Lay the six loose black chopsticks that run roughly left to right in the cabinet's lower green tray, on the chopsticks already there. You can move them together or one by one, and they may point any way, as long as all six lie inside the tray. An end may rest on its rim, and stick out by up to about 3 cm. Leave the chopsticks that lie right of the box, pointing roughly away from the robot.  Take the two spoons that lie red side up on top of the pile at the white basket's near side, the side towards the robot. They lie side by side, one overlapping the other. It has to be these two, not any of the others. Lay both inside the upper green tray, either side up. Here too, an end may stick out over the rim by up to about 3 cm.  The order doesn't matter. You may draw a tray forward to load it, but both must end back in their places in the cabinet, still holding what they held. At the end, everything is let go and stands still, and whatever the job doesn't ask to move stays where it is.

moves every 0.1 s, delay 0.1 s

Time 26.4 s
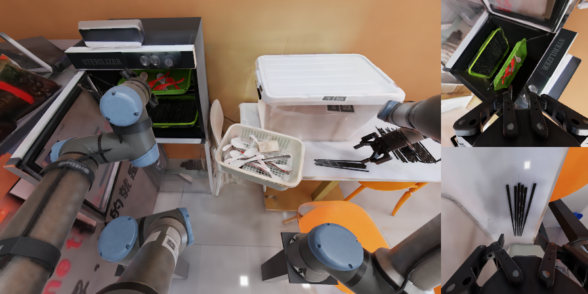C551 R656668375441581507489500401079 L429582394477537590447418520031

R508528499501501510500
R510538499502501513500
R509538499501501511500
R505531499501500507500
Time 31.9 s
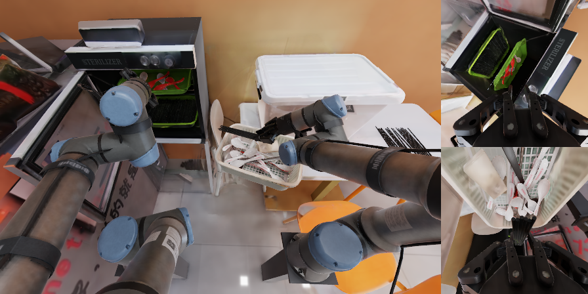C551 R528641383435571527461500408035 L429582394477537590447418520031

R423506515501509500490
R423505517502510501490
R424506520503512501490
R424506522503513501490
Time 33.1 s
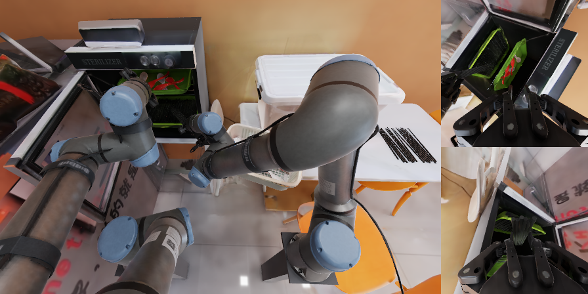C551 R450648414461562569417510445035 L429582394477537590447418520031

R457509540501510507490
R467509539499504509490
R474510543500500508490
R473511547501499506490
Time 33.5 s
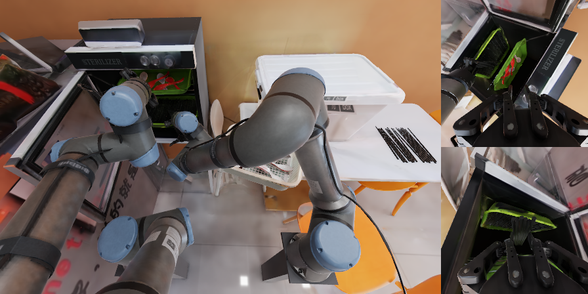C551 R436651429462558572412502452035 L429582394477537590447418520031

R474513549503499504490
R475513548503499503490
R475513547503500502490
R475513547503500502490
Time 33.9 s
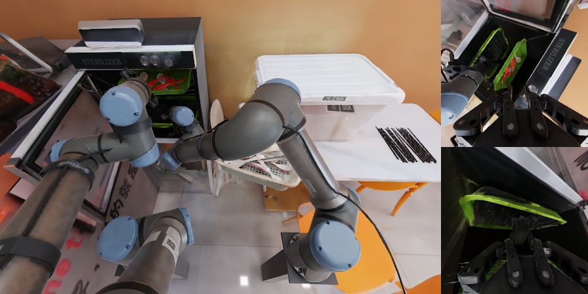C551 R427655446459553574413500451035 L429582394477537590447418520031

R478517541501499500490
R481520536499498499490
R489522521495497497490
R495521510493497496490
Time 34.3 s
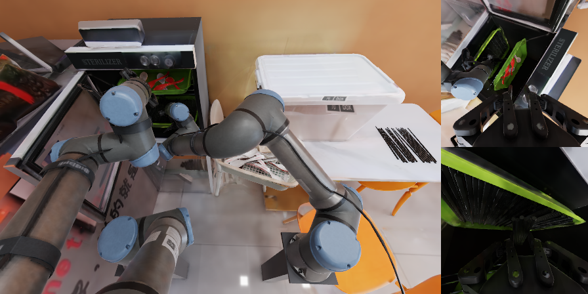C551 R420661460458554573414500449035 L429582394477537590447418520031

R500518500492497495490
R499515500493497496490
R500509500496498498490
R500504500
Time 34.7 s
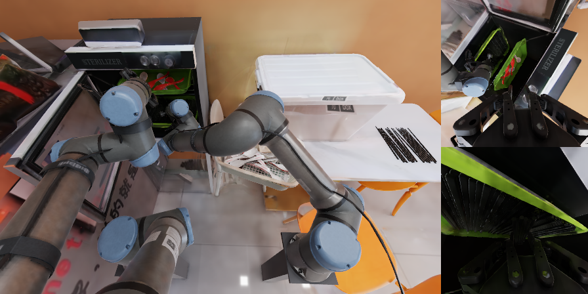C551 R419666460458562566416500446035 L429582394477537590447418520031

hold
hold
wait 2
R500501500500500500522
R500501500500500500522
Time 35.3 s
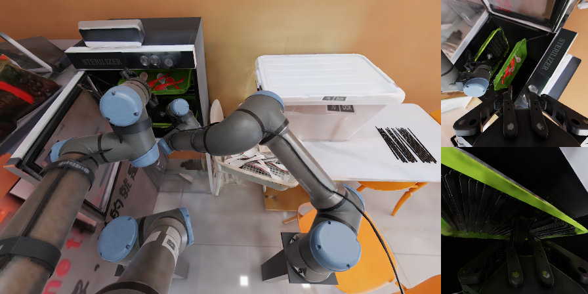C551 R420667460458562566416500446035 L429582394477537590447418520031

R500500500500500500522
R500500500500500500517
R500495500503501501500
R500490501505502503500
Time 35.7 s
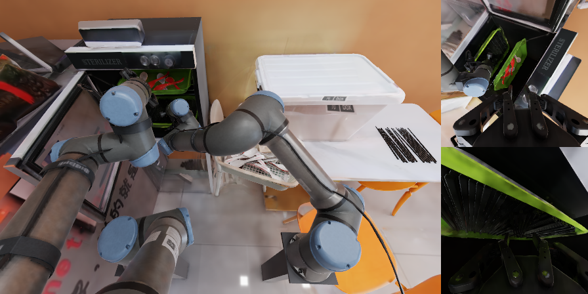C551 R420666460458561567416500447057 L429582394477537590447418520031

R501481497508504505500
R503476493509504506500
R512476476506503504500
R519477463502502501500
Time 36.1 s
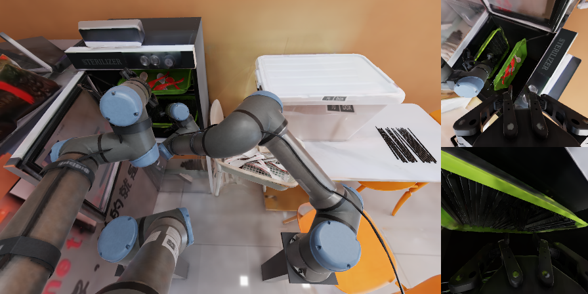C551 R421660457458552574413500450057 L429582394477537590447418520031

R527480449497501499500
R528480445497501498500
R531482442496500498500
R530484441496501498500
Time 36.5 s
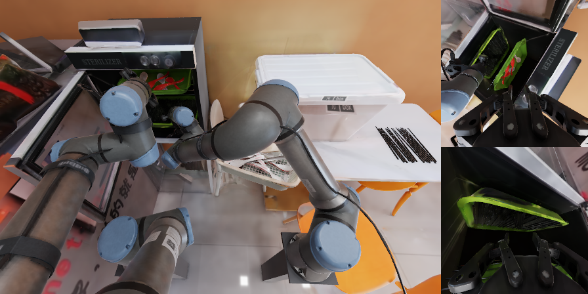C551 R432655438460556573413501451057 L429582394477537590447418520031

R531490441496501499500
R531495440496501499500
R527499448497500499500
R523500456497500499500
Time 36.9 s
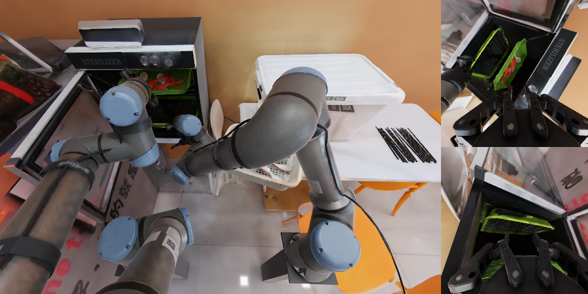C551 R443653417462561570412500452057 L429582394477537590447418520031

R515500472
R510499481
R503498492
R501498496
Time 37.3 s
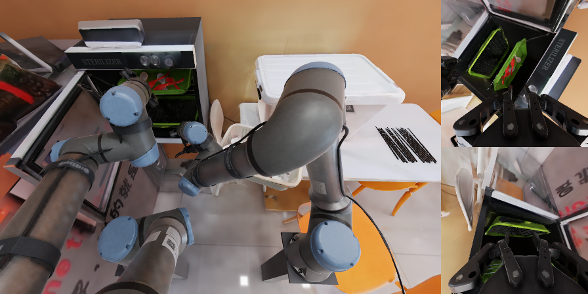C551 R447654408463562569412500452057 L429582394477537590447418520031

R500497500
R500498500
hold
hold
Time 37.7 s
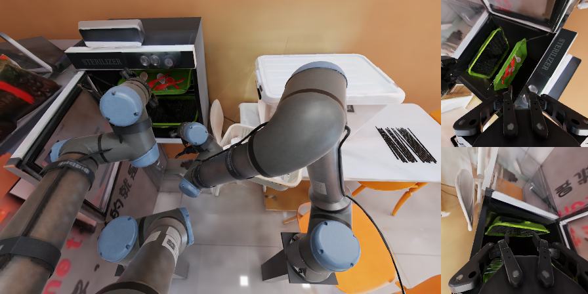C551 R447653408462562569412500452057 L429582394477537590447418520031

hold
hold
hold
hold
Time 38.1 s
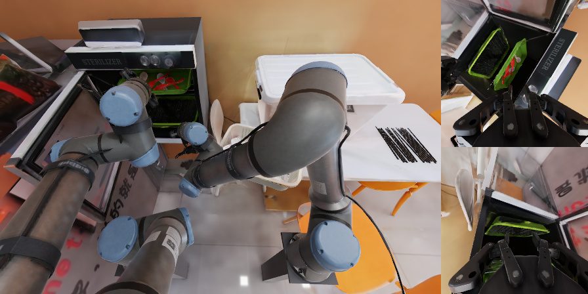C551 R447653408462562569412500452057 L429582394477537590447418520031

hold
hold
hold
hold
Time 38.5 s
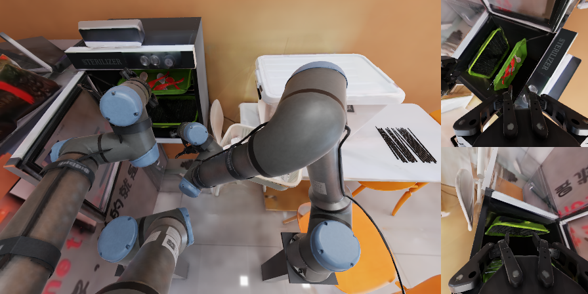C551 R447653408462562569412500452057 L429582394477537590447418520031

hold
hold
hold
hold
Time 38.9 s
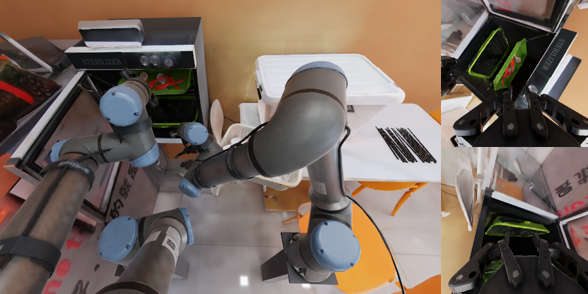C551 R447653408462562569412500452057 L429582394477537590447418520031

done
